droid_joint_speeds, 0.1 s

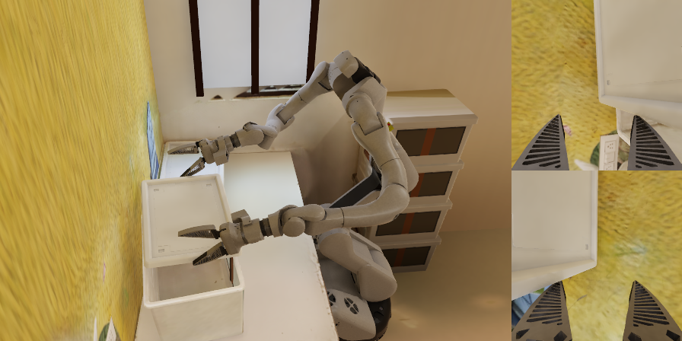R joints -12 -20 -67 -110 -71 -60 44, 690 55 383, 94 19 -27, 26 5 96, 118. L joints 77 59 -28 -102 28 -4 -18, 630 530 381, 96 0 -27, -27 1 -96, 119. Camera 524 1571 1377, -8 -82 -56, -99 10 0

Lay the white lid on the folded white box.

[-0.15, -0.44, 0.22, -0.37, 0.20, 0.15, -0.06, 0.01, 0.04, -0.08, 0.14, -0.49, 0.11, 0.45, -0.09, 0.02]
